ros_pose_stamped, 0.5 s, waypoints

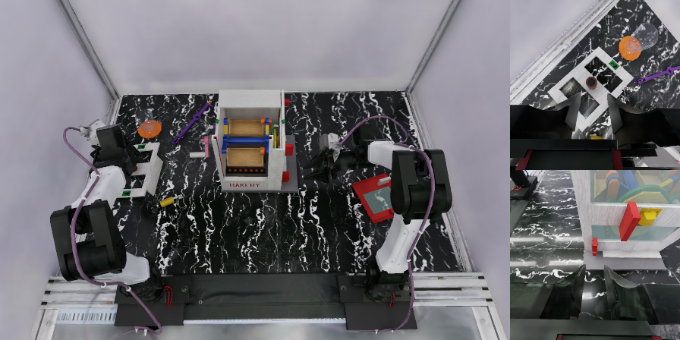R 336 -140 88, 4 97 -25, 100 -3 3, 34. L 364 425 117, 65 42 -63, 65 -74 18, 52. Camera -183 11 959, 52 1 -86, 0 -100 -1
right_pose: {position: {x: 0.3360, y: -0.1405, z: 0.0883}, orientation: {x: -0.563, y: -0.557, z: -0.447, w: 0.417}}
right_gripper: {position: 0.0341}
left_pose: {position: {x: 0.3643, y: 0.4251, z: 0.1174}, orientation: {x: -0.832, y: -0.354, z: -0.421, w: 0.071}}
left_gripper: {position: 0.0519}

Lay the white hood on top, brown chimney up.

right_pose: {position: {x: 0.3361, y: -0.1406, z: 0.0879}, orientation: {x: -0.563, y: -0.557, z: -0.447, w: 0.417}}
right_gripper: {position: 0.0348}
left_pose: {position: {x: 0.3877, y: 0.4364, z: 0.0578}, orientation: {x: -0.836, y: -0.351, z: -0.416, w: 0.066}}
left_gripper: {position: 0.0517}
